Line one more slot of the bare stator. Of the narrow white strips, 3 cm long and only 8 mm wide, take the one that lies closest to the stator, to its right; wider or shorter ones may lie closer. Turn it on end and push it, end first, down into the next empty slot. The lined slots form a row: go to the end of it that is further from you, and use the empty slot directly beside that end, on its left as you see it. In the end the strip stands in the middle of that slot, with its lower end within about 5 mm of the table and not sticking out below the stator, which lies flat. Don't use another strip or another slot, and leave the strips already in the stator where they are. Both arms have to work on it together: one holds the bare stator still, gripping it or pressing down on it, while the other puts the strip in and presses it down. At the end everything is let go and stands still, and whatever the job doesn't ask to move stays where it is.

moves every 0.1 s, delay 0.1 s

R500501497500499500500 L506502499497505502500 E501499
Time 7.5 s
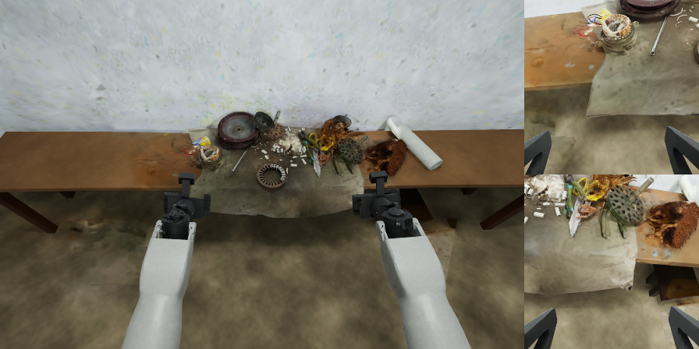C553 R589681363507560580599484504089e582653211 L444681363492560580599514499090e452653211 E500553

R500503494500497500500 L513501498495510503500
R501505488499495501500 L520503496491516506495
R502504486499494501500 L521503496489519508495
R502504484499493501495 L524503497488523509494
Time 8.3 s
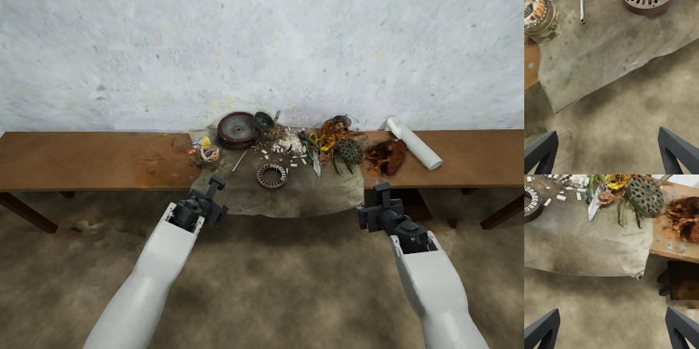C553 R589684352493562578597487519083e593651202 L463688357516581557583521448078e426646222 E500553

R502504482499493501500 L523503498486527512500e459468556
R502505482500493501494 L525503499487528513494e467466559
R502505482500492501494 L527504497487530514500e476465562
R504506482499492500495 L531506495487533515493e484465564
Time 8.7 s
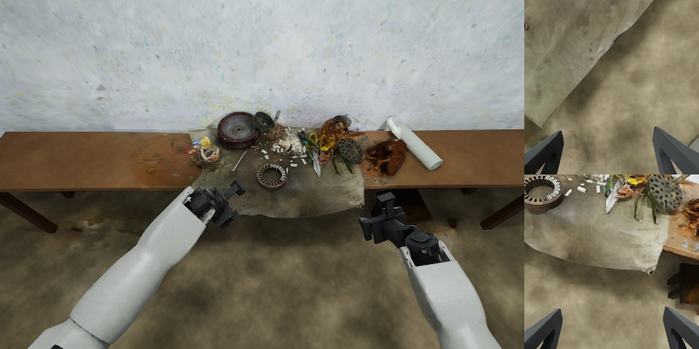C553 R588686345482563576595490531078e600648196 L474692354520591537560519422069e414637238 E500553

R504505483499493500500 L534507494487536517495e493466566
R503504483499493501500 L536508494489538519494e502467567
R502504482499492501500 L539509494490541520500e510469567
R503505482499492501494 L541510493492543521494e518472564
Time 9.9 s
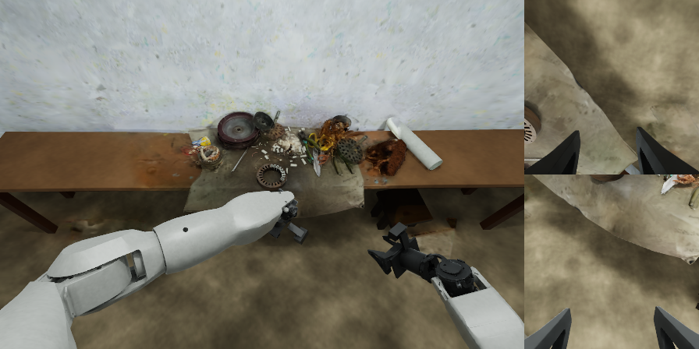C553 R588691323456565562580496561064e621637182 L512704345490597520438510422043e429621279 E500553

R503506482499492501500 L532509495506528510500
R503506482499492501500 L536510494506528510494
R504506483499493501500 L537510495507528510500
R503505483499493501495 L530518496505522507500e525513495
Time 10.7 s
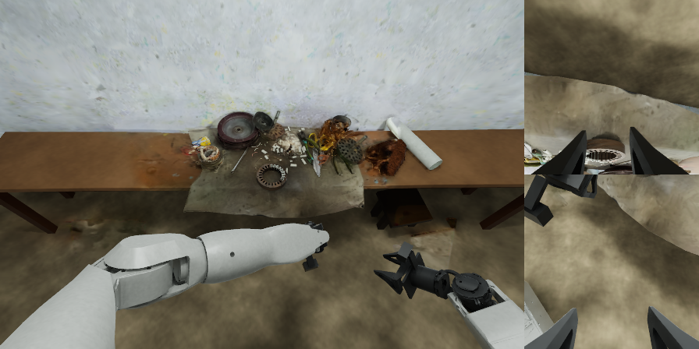C553 R588693310442564550565500576055e630630178 L530718341488591540404500471034e445625280 E500553

R502502499 L500499502e501505495
L501497502e501504496
L500500498
L499504494
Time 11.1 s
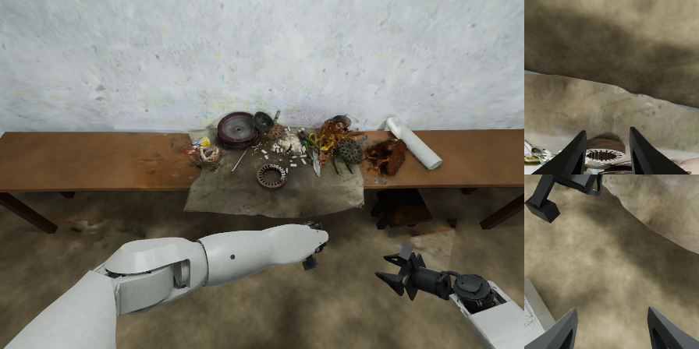C553 R588693309441564549564500577055e631629178 L531718343489590541405502470034e446626279 E500553

L499502496
hold
hold
B504503497
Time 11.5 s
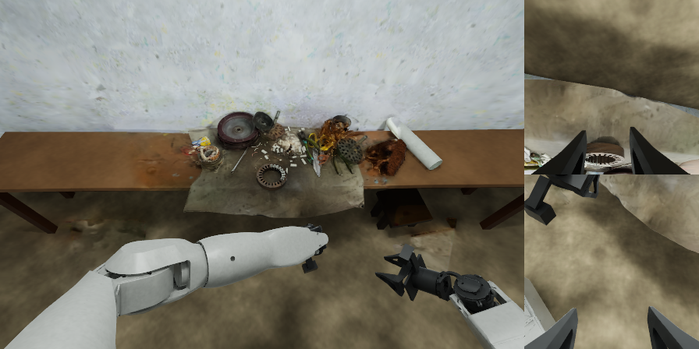C553 R588694309441564549564500577055e631629178 L530719342488591540405500470034e446626279 E500553

B508506495
B512509493
B514511492
B515512491
B516512491
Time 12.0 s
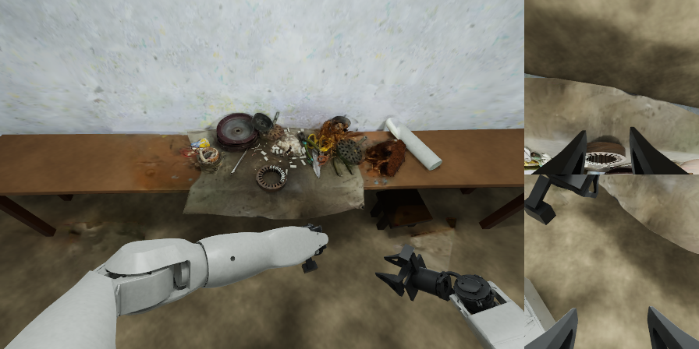C553 R587693311441564549564500577055e630628180 L529718344488591540405500470034e444626281 E500553

B516512492
B516512492
B516513492
B516513492
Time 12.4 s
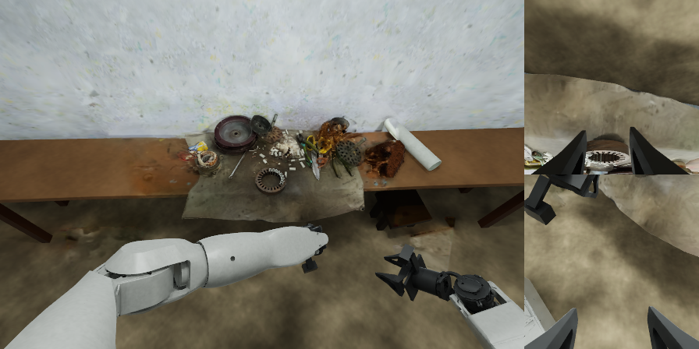C552 R578690316441564549565500576055e620625185 L520715349488591540404500471034e435623287 E500553

B516513492
B516512492
B516512492
B516512491
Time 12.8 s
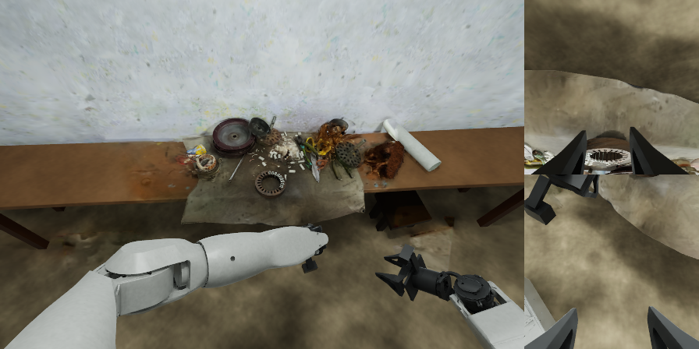C554 R591699307441564549564500577055e634635176 L532725339487591540405500470034e448632276 E500553

B516512491
B516513491
B516513492
B516513492
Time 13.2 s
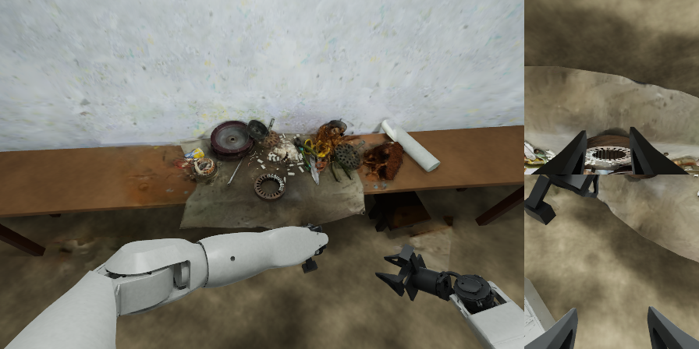C553 R585691313440564548563500578055e630627183 L526717345487591540405500468034e443624280 E500553

B516512492
B516512492
B516512492
B516512491
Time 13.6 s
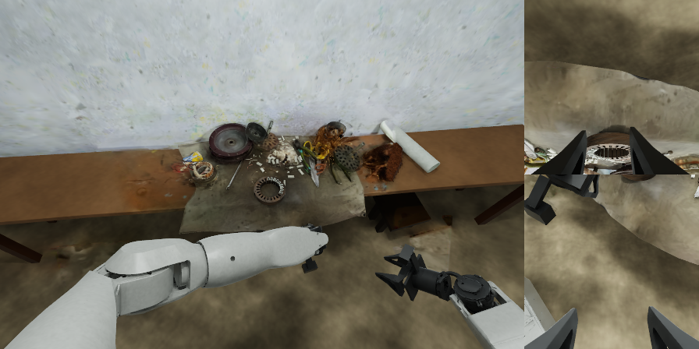C553 R586692311441564549564500577055e628628180 L527718344488591540405500470034e443625280 E500553

B516512491
B516513491
B516513492
B516513492
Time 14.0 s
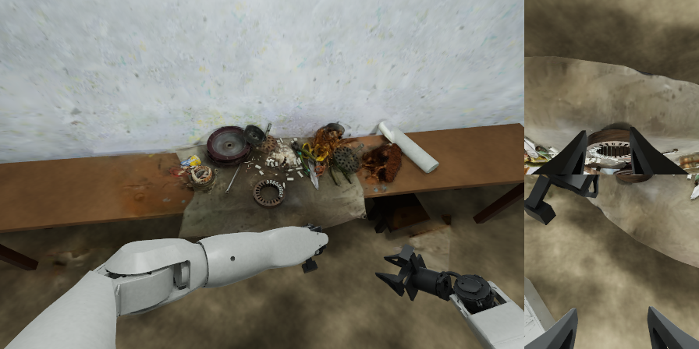C553 R588694310440564548563500578055e633629180 L529719342487591540405500469034e446626278 E500553

B516512492
B516512492
B516512492
B516512492
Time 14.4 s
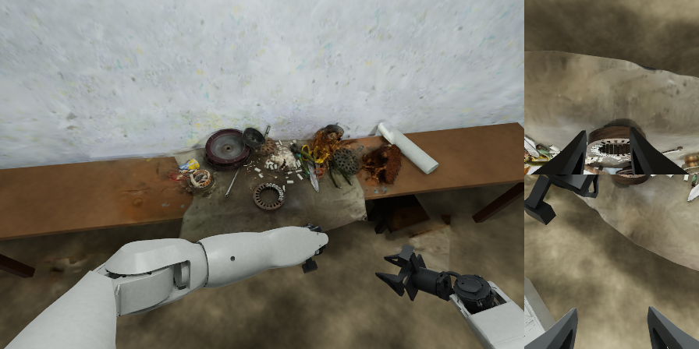C553 R586689311441564549564500577055e628625180 L528715344488591540405500470034e443622281 E500553

B516513492
B516513491
B516513491
B516513492
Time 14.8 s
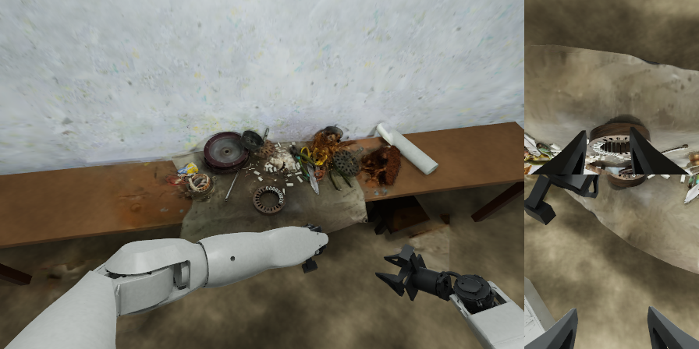C554 R588696310441564549565500576055e630632179 L530722343488591540404500471034e446629280 E500553

B516512492
B516512492
B516512492
B516512492
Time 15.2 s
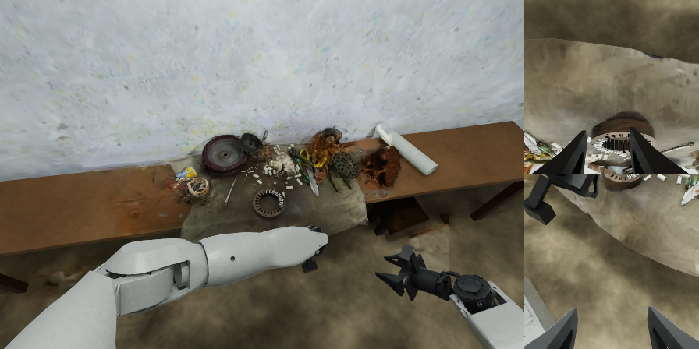C553 R584690311441564549565500576055e625625180 L526715344488591540404500471034e441622282 E500553

B516513491
B516513491
B516513491
B516513492
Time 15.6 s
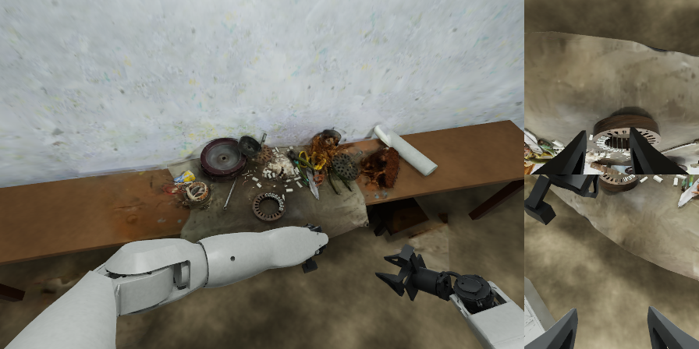C553 R586692309442564550565500576055e627627178 L528717343488591540404500471034e443625280 E500553

B516512492
B516512492
B516512492
B516513492
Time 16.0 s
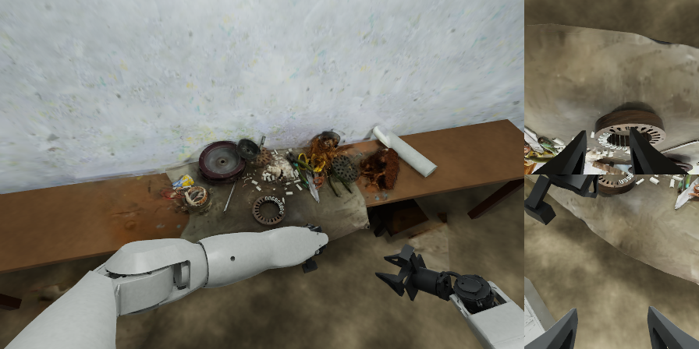C553 R583691312441564549564500577055e626626182 L525716345487591540405500470034e441623281 E500553

B516513492
B516513491
B516513491
B516512492
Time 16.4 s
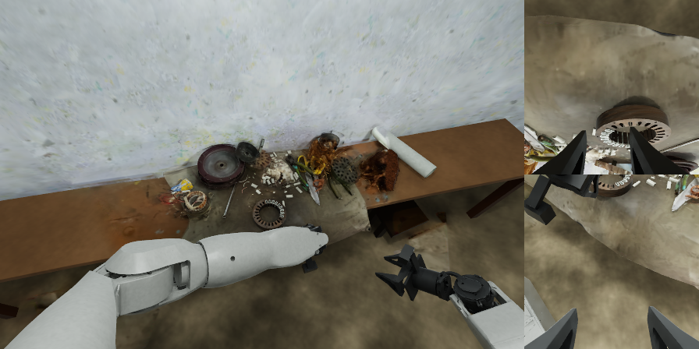C554 R589692312441564548563500577055e632628181 L530718344487591540405500469034e446625280 E500553

B516512492
B516512492
B516512492
B516513492
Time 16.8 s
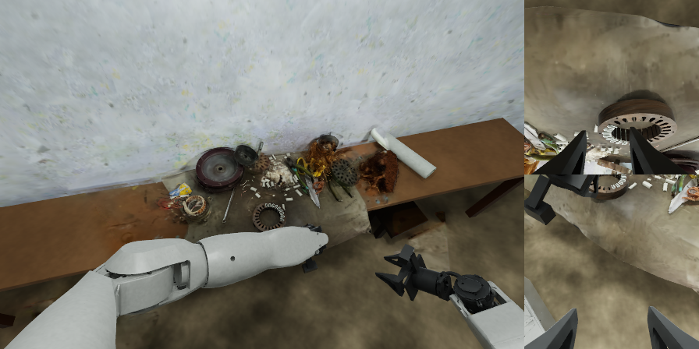C553 R583690311442564549565500576055e625626180 L525716345488591540404500471034e440623282 E500553

B515513492
B515513491
B516513491
B516512491
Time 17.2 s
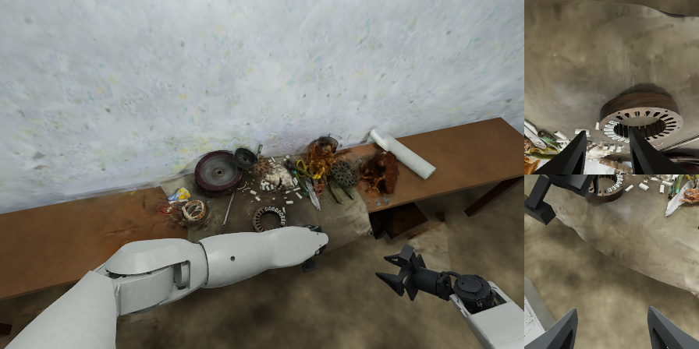C553 R585688312441564549564500577055e629623182 L527713345488591540405500470034e443620281 E500553

B516512492
B516513492
B516513492
B516513492
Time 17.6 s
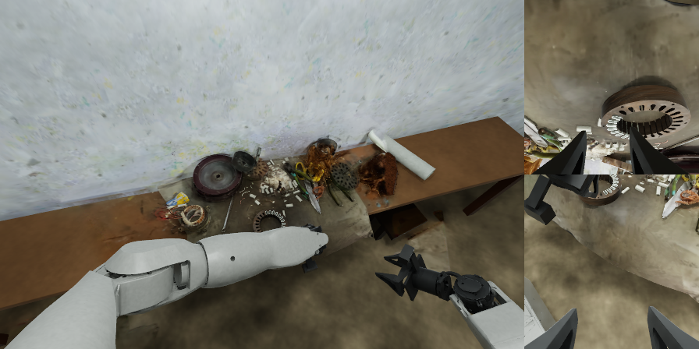C554 R586694308441564549564500577055e629630177 L528720341488591540405500470034e444627278 E500553

B516513492
B516512492
B516512491
B516512492
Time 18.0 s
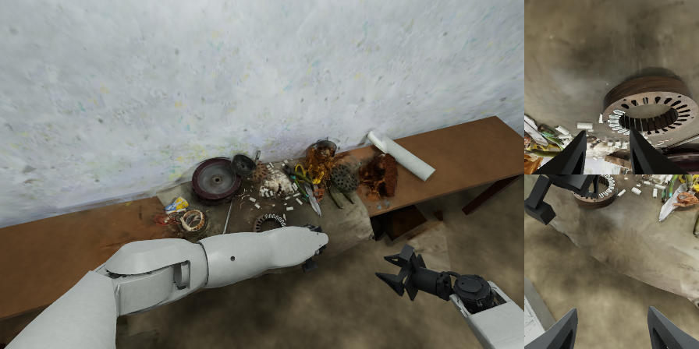C554 R586695308441564549564500577055e628630177 L528720341488591540405500470034e443627278 E500553

B515513492
B515513492
B515513492
B516513491
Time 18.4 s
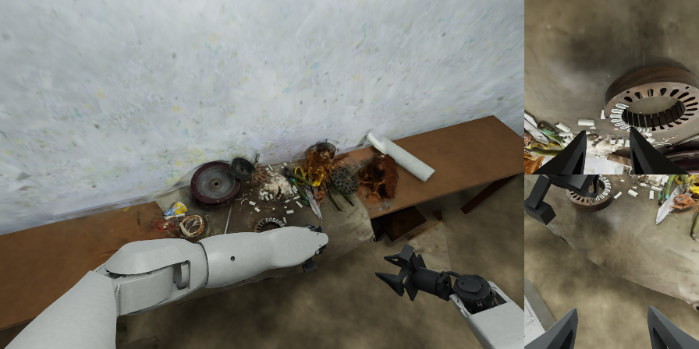C554 R584694308442564550565500576055e626630177 L526720342488591540404500471034e441627279 E500553

B516513491
B516513491
B516513492
B516512492
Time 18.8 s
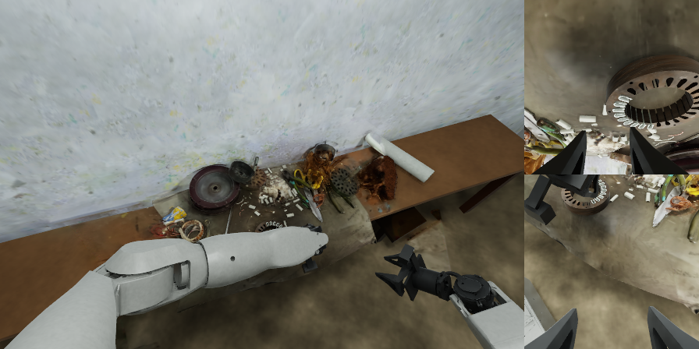C553 R585692311441564549564500577055e628627180 L526717343487591540405500470034e442624279 E500553

B516512492
B516512492
B516513492
B516513491
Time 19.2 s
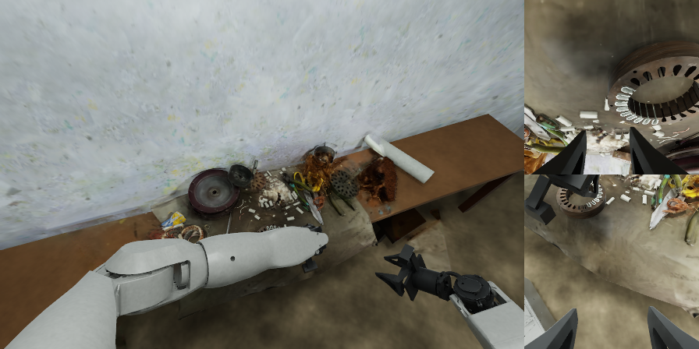C553 R587696310441564549564500577055e631631180 L529721343487591540405500470034e445628279 E500553

B515513491
B515513491
B515513492
B516513492
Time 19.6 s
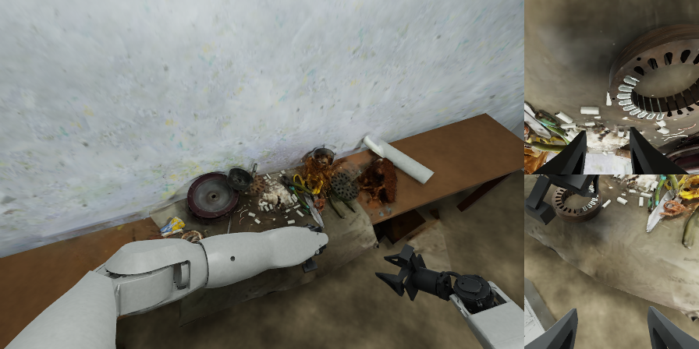C553 R591692310441564549563500577055e635628179 L533718342487591540405500469034e449625278 E500553

B516513492
B516512492
B516512492
B516512492
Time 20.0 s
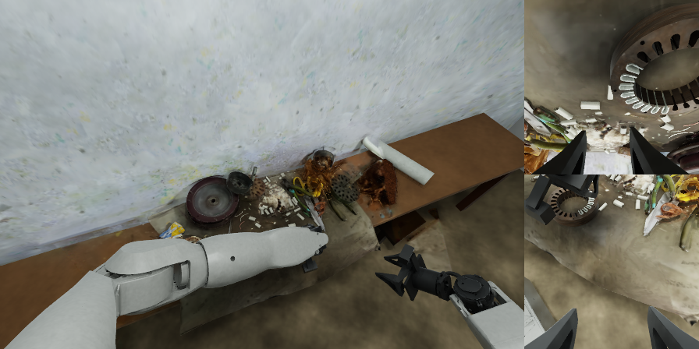C553 R586689309442564550565500576055e628625177 L529715342488591540404500471034e443622280 E500553

B516513491
B516513491
B515513491
B515513492
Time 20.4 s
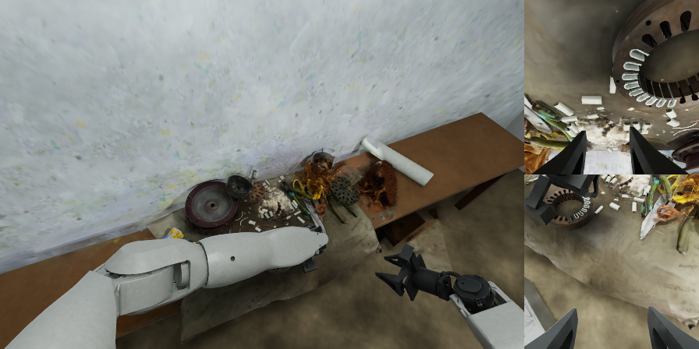C553 R585692308442564549565500576055e627628176 L527718341488591540404500471034e442625278 E500553

B515513492
B516513492
B516513492
B516513492
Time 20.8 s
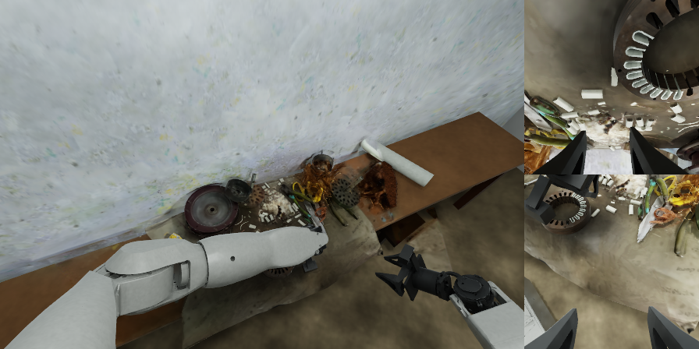C553 R584693310441564549564500576055e626628179 L526718343488591540404500471034e441625281 E500553

B516513492
B512509494
B508506496
B504504498
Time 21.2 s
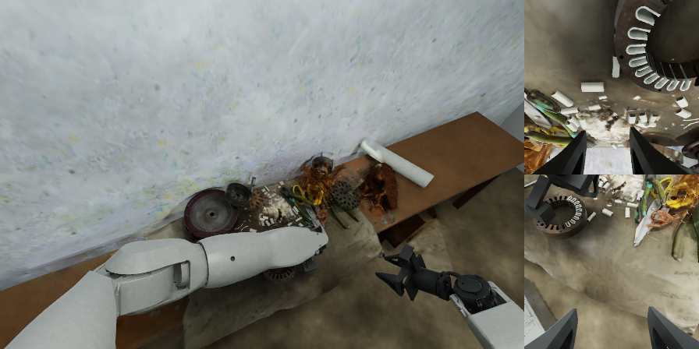C553 R585692307442564549565500576055e627627176 L527717341488591540404500471034e442624278 E500553

hold
hold
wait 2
L498505497500500500489
L498509494500501500489
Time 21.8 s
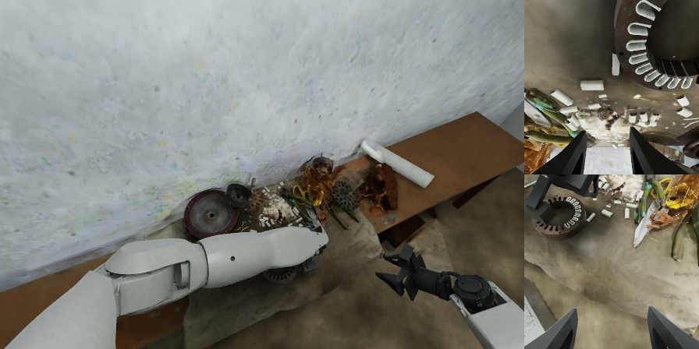C554 R582699306442564550565500576055e622634174 L524724340488591540404500472028e438632277 E500553

L497510493500501501495
L497510494e500510488
L499508497e502511487
L499510495
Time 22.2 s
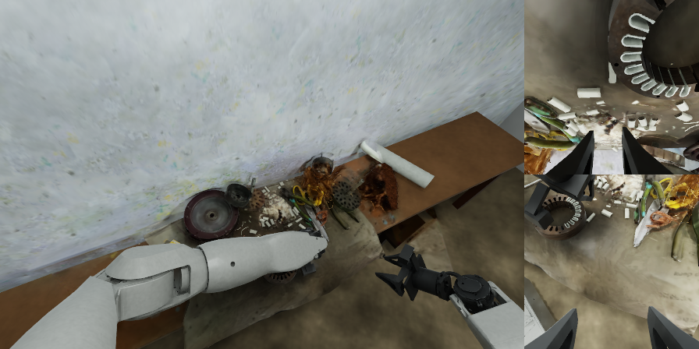C554 R582699306442564550565500576055e622634174 L523727339488590541404500473022e439633276 E500553

L499511493
L501508497499501499500
L502506498
L501503499e502505495
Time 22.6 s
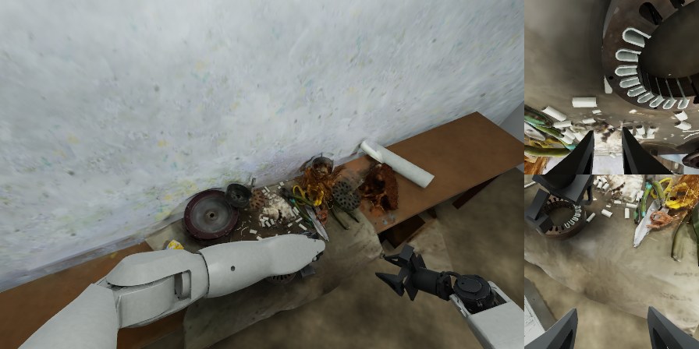C554 R582699306442564550565500576055e622634174 L522730338489591541404500473022e439635273 E500553

L501502499e502504495
L502502497
L501502497
hold
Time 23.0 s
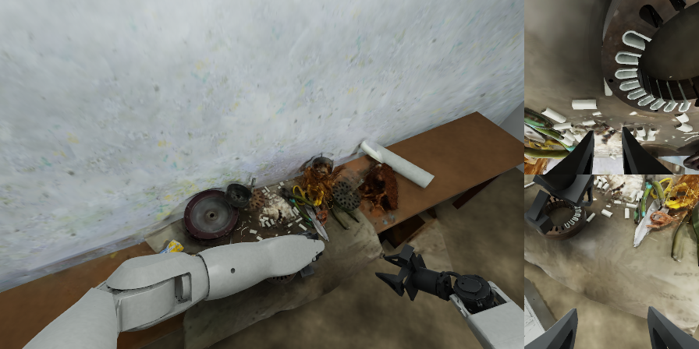C554 R582699306442564550565500576055e622634174 L522730338489591541404500473022e439636272 E500553

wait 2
L501503502497500502493
L501506503495500504493
L502510506492500507489
L503511508490500508493
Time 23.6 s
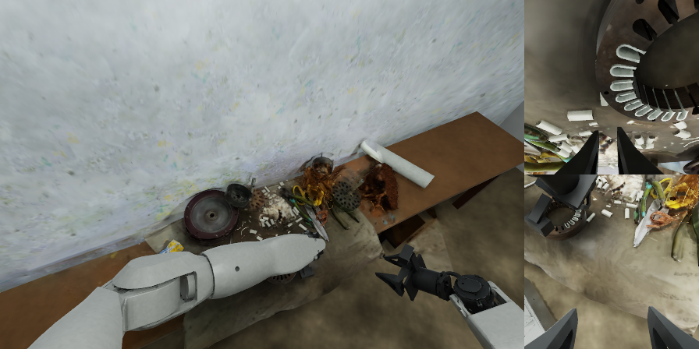C554 R582699306442564550565500576055e622634174 L522733337485592535404494474012e443636273 E500553

L504511507493500506491
L504510505496500503500
L501510502497500502500
L500509501
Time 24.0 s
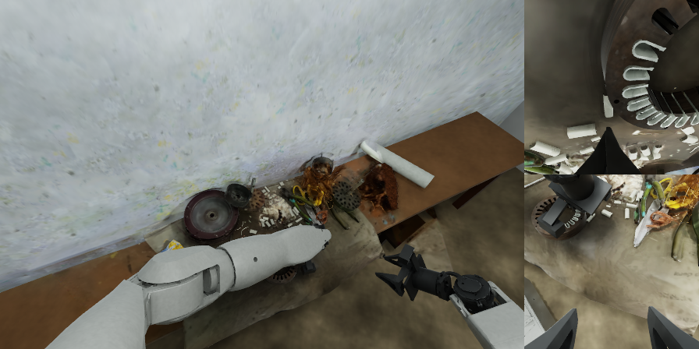C554 R582699306442564550565500576055e622634174 L523738339477594526405484475000e453636274 E500553

L499508500
L499508499
L500508498
L500506498
